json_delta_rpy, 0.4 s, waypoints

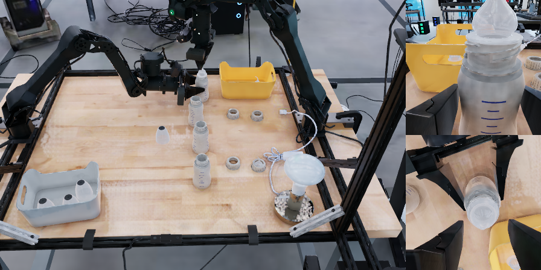R 206 -108 146, -2 -1 -100, 97 -25 -1, 36. L 205 -106 59, 4 -99 -10, -100 -4 0, 46. Camera -873 -73 813, 74 -3 -68, -3 -100 1

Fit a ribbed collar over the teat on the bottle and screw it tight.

{"right": {"position": {"x": -40.4, "y": -41.1, "z": 35.0}, "rotation": {"roll": -0.5, "pitch": 0.3, "yaw": 35.7}, "grip": 0.47}, "left": {"rotation": {"roll": 0.0, "pitch": 0.1, "yaw": -0.1}, "grip": 0.01}}
